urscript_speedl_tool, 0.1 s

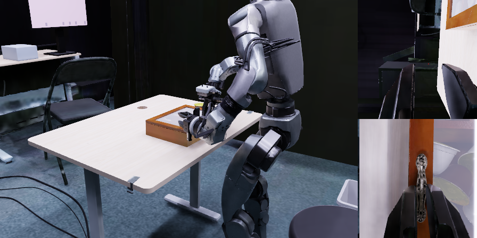R 100 398 1161, -29 87 -39, -81 0 59, 7. L 5 348 1004, -53 3 84, 4 100 -1, 22. Camera 470, 0 33 94, 100 0 0

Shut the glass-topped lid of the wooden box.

speedl(in_tool([0.020, 0.031, 0.013, -0.09, 0.00, 0.16]), a=5) # right
rq_move(255) # right
speedl(in_tool([0.000, 0.000, 0.000, 0.00, 0.00, 0.00]), a=5) # left
rq_move(185) # left
